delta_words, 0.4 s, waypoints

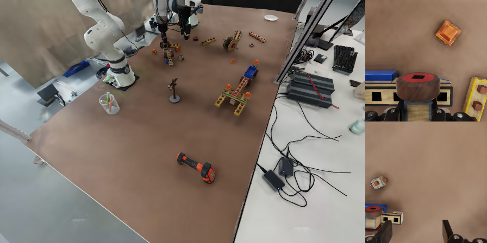R 4 497 1011, 0 100 0, 36 0 -93, 68. L -161 678 1248, 0 100 1, -28 -1 96, 32. Camera 765, -1 83 56, 100 2 0

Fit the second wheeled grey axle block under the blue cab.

R right 0 tipaway 0 close 1 L down 4 tipaway 0 close 32
